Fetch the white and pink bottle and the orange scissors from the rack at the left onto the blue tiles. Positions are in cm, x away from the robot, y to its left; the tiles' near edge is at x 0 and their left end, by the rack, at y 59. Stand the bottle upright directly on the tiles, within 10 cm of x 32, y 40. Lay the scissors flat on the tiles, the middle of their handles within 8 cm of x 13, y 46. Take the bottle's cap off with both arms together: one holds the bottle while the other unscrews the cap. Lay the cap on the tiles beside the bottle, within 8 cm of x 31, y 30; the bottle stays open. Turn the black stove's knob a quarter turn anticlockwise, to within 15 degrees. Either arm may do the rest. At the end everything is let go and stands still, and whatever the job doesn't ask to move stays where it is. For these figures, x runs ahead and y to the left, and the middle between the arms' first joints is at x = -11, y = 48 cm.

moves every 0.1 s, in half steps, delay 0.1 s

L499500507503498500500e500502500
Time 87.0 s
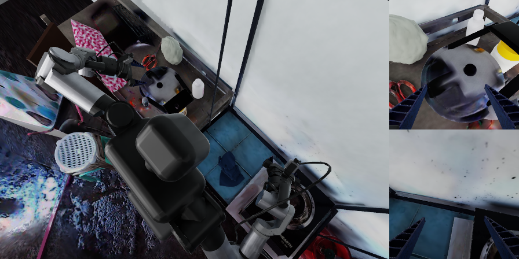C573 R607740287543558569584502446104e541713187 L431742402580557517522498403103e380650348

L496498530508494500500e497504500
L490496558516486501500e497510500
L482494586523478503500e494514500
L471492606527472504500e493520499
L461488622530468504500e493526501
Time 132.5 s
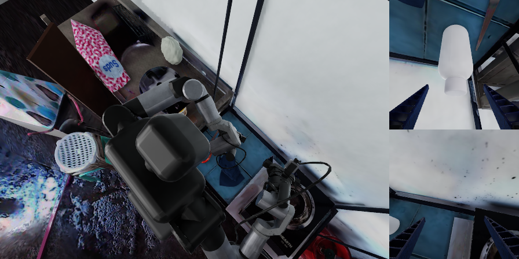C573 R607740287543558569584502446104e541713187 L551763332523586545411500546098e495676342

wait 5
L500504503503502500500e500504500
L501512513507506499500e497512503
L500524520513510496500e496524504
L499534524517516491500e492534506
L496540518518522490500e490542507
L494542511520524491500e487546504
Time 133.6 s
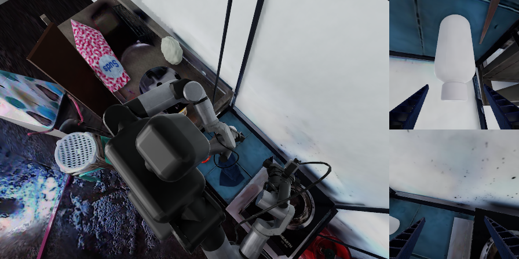C573 R607740287543558569584502446104e541713187 L553768337536578551418500557098e494681342

L494542500518526490500e486548503
L493540487514528489500e486546503
L489538480511526491500e483542503
L489532475507522493500e486538500
L489524475504518493500e489528500
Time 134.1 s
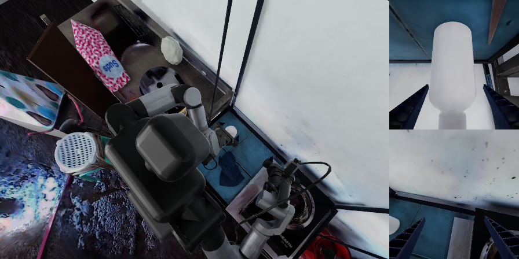C573 R607740287543558569584502446104e541713187 L553776334555567550433499574098e490691343

L491516483503510497500e492518500
L491510492e497508500
L497502497
hold
hold
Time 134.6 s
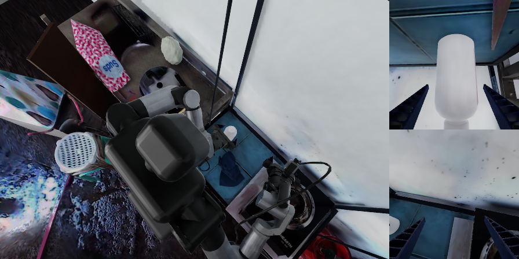C573 R607740287543558569584502446104e541713187 L552778332558565549436499577098e489694343

hold
L499502499500500500460
L499500499500500500460
L500500500500500500460
L500500500500500500460
L500500500500500500460
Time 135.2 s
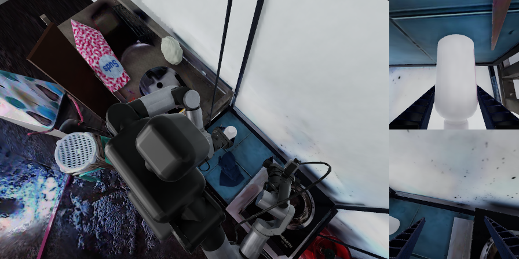C573 R607740287543558569584502446104e541713187 L552778332558565549436499577068e489694343

L500500500500500500460
hold
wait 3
R480502517496510510460
R459504533489522520460
R444498551489522520468
